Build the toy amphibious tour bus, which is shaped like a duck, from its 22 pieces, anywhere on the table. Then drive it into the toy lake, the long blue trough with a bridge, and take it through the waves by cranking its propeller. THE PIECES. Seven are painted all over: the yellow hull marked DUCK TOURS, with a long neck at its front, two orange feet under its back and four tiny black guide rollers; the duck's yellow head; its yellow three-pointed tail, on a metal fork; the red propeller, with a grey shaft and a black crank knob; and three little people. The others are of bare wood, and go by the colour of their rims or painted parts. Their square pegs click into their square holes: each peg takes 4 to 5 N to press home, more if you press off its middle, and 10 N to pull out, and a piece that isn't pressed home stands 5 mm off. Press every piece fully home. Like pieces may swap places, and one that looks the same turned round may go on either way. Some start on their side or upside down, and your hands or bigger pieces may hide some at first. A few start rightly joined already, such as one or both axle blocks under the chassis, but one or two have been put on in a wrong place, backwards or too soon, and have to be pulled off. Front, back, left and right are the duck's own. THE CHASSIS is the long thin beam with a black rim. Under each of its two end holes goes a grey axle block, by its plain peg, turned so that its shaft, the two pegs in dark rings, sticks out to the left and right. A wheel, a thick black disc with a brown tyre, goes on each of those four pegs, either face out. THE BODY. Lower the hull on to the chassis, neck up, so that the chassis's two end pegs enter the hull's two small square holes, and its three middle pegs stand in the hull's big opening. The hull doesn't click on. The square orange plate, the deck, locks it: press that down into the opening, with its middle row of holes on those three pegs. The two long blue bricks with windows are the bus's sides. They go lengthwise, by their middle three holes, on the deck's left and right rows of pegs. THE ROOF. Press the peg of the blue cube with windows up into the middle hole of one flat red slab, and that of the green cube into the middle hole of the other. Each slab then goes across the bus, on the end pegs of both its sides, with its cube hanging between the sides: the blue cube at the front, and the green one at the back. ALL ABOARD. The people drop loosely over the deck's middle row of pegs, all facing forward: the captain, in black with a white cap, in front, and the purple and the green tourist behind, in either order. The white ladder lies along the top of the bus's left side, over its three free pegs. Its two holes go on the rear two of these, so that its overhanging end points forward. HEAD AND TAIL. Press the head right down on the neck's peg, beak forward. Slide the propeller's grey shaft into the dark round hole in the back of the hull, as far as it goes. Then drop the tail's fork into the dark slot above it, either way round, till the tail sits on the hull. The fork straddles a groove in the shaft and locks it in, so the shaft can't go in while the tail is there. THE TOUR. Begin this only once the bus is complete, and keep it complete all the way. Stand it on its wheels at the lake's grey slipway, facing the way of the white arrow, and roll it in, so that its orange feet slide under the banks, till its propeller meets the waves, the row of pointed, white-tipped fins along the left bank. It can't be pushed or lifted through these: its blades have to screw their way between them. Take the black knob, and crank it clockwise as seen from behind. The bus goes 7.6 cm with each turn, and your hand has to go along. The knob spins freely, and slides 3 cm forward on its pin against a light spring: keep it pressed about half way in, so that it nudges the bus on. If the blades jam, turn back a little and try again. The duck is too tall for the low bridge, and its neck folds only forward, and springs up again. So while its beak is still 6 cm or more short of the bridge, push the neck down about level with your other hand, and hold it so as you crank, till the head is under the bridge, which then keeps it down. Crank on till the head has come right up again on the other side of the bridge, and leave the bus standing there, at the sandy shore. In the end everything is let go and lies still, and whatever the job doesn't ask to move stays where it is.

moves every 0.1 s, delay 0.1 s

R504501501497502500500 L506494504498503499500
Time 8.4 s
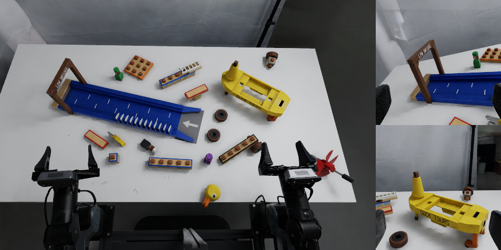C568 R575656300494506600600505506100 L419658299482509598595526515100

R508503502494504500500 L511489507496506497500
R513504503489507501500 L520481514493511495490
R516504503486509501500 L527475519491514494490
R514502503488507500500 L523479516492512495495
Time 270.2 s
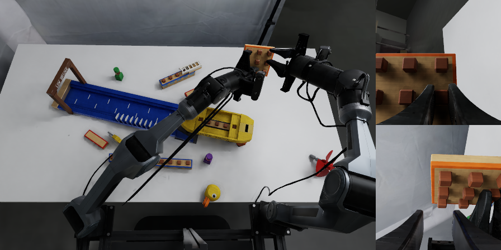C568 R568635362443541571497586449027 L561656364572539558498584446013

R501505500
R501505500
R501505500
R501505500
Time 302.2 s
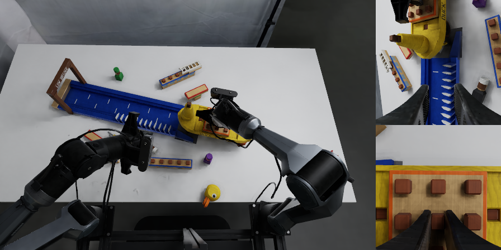C568 R534685332508595531597499478013 L477653303548575546486558420025

R500505500
R500504501
R500503501
R500504501
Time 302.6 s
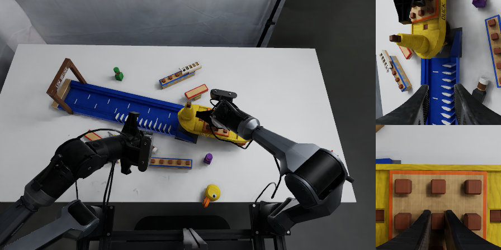C568 R534687332508595531597499478013 L477653303548575546486558420025

R501504500
R501504500
R500504501
R501503501
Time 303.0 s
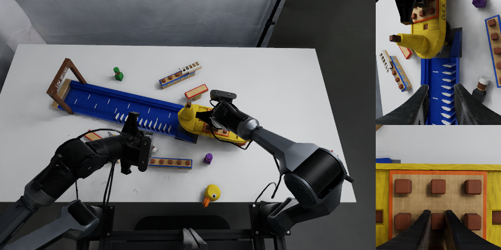C568 R534688332508595531597499478013 L477653303548575546486558420025

R501501500
R501501499
R500500498
R499501499
R498501500
R500501502
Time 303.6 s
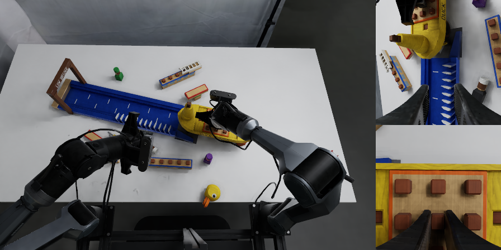C568 R534688332508595532597499478013 L477653303548575546486558420025

R502501503
R503500502
R503500500
R501501499
R499501497
R500501499
R502501501
R502504499
R503508497498500499490
R503511495497501499490
R504514493496501498490
R505517492495501498490
R506520490494502498490
R507522488493502497490
R508525485491502496490
R509528483490503496490
R509528483490503496490
R510530482489503495490
R511532479488503495490
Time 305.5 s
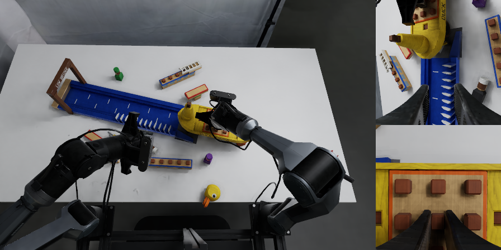C568 R534689332508595531597499478013 L477653303548575546486558420025

R513534477487503494490
R513534476487504494490
R512533477487504495490
R513534475486504495490
R514536473485504494490
R514538470484504494490
R515540469484505493490
R515539469484505493490
R515539469484505493490
R516539469484505493490
R516539469484505493490
R515536472485505494490
R514533474486504494490
R512530477488504495490
R511527479489503495490
R510525481490503496490
R509522483491503497490
R508521485492502497490
R507520487493502497490
R506517489494502497490
R507516490494501497490
R508517489494502497490
R508517488494502497490
R507517488494502497490
R508517488493502497490
R508517488494502497490
R508517488494502497490
R508517488494502497490
R508517488494502497490
R505515490495502498490
R503512492496501498490
R503511493496501498490
R504515490494502497490
R505518488493502497490
R506521486492502496490
R507524484491503496490
R507523484491503496490
R508526482490503496490
R510529480489503495490
